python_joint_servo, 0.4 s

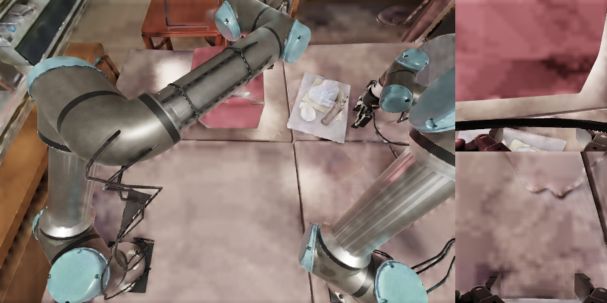R joints 63 -61 102 -131 -89 -99, 597 -515 15, 0 2 -100, -95 30 0, 88. L joints 46 -49 51 -109 -89 48, 705 -117 239, 21 -19 -96, 98 1 22, 87. Camera 74 2 754, 43 4 -90, 3 -100 -2
right.servo_j([1.097, -1.062, 1.783, -2.286, -1.554, -1.733])
right.gripper.move(0.088)
left.servo_j([0.805, -0.847, 0.888, -1.899, -1.561, 0.829])
left.gripper.move(0.087)

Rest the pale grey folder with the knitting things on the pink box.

left.servo_j([0.721, -0.606, 0.708, -1.926, -1.582, 1.021])
